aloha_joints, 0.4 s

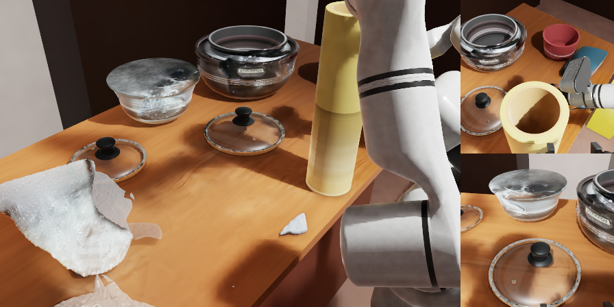R joints 15 84 -50 -120 -115 -93 182, 430 -315 160, 78 22 -58, 27 -96 0, 62. L joints -150 -71 106 39 90 109 -213, 240 -157 435, 42 -48 -77, -75 -66 0, 44. Camera -81 572 630, 57 -61 -55, -73 -68 0
[-2.613, -1.247, 1.845, 0.682, 1.572, 1.900, -3.709, 0.72, 0.265, 1.470, -0.877, -2.090, -2.003, -1.630, 3.174, 1.00]

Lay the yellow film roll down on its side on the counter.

[-2.634, -1.245, 1.904, 0.676, 1.535, 1.866, -3.725, 0.73, 0.265, 1.470, -0.877, -2.090, -2.003, -1.630, 3.174, 1.00]
